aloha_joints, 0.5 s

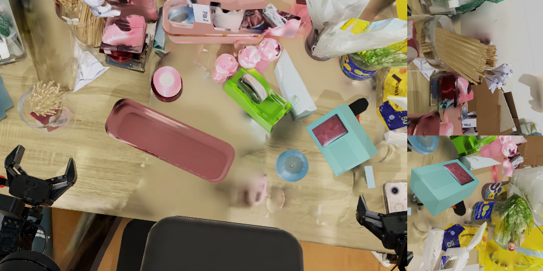R joints 55 -11 -25 -136 -9 25 26, 259 -341 156, 79 19 -58, 26 -96 4, 107. L joints 48 18 10 -94 24 -36 -17, 257 367 125, 99 -11 -12, -11 -99 0, 107. Camera 149 20 1160, 17 2 -99, 14 -99 0
[0.845, 0.313, 0.181, -1.636, 0.410, -0.620, -0.290, 1.00, 0.957, -0.191, -0.434, -2.375, -0.165, 0.442, 0.450, 1.00]

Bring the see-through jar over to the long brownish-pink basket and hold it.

[0.654, 0.330, 0.145, -1.289, 0.553, -0.869, -0.445, 1.00, 0.957, -0.191, -0.434, -2.375, -0.165, 0.442, 0.450, 1.00]
